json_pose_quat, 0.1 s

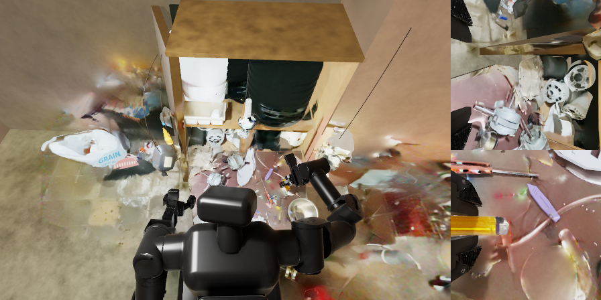R 461 -349 82, 26 7 -96, 26 -97 0, 26. L 376 228 181, 80 -11 -58, -15 -99 -2, 82. Camera -154 16 1389, 55 -1 -83, -3 -100 0
{"right": {"position": [0.461, -0.349, 0.082], "rotation": [0.018, -0.983, -0.129, -0.133], "gripper": 0.026}, "left": {"position": [0.376, 0.228, 0.181], "rotation": [0.027, 0.887, -0.072, 0.455], "gripper": 0.082}}

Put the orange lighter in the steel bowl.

{"right": {"position": [0.401, -0.371, 0.090], "rotation": [0.020, -0.982, -0.132, -0.135], "gripper": 0.000}}
